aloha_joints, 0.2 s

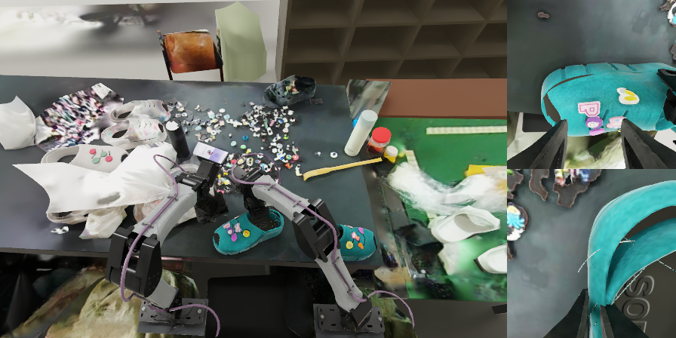R joints 44 135 114 -72 6 113, 335 14 66, 4 -12 -99, -93 -36 0, 6. L joints -17 92 69 -58 15 -41, 286 147 141, 6 -29 -96, 38 -88 29, 43. Camera -93 17 1007, 55 2 -83, 4 -100 0
[-0.295, 1.609, 1.201, -1.019, 0.265, -0.708, 0.48, 0.760, 2.355, 1.983, -1.250, 0.110, 1.964, 0.07]

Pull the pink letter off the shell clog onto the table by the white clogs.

[-0.319, 1.625, 1.171, -0.995, 0.278, -0.745, 0.47, 0.744, 2.348, 1.973, -1.250, 0.103, 1.968, 0.00]
